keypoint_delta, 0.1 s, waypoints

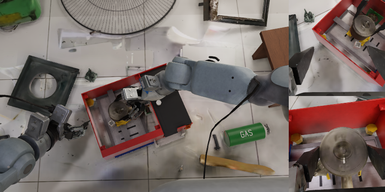R -95 1068 275, -69 69 -21, -28 1 96, 70. L -211 960 229, 33 78 53, 88 -5 -47, 80. Camera 1183, 0 96 30, 100 0 0

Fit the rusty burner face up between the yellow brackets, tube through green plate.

R506501503495507540518506461 L499500500505500497498501502
